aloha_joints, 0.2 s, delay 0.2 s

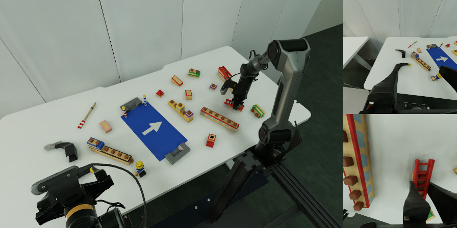R joints -21 109 -49 -1 32 -53, 274 -417 20, 0 -1 -100, 54 -84 1, 31. L joints 0 0 -28 6 63 -3, 112 329 288, 86 9 -51, 8 -100 -4, 100. Camera -179 207 804, 55 -30 -78, -48 -88 0
[-0.008, -0.005, -0.497, 0.113, 1.100, -0.060, 1.00, -0.364, 1.903, -0.860, -0.024, 0.561, -0.926, 0.31]

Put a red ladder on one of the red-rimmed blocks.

[-0.008, -0.005, -0.497, 0.113, 1.100, -0.060, 1.00, -0.257, 1.613, -0.660, -0.023, 0.652, -0.758, 0.00]
